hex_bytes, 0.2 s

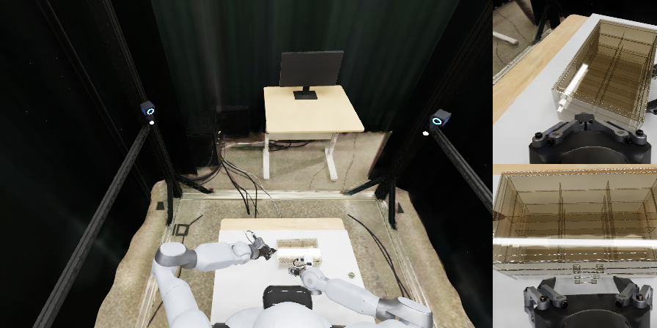R 247 1342 485, -2 88 48, 100 1 2, 89. L 124 1290 563, 64 70 32, 45 0 -89, 0. Camera 1365, -2 72 69, 100 3 0

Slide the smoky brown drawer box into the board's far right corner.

87A95483F7FA86580D00090081590E82F83C7DCFFF
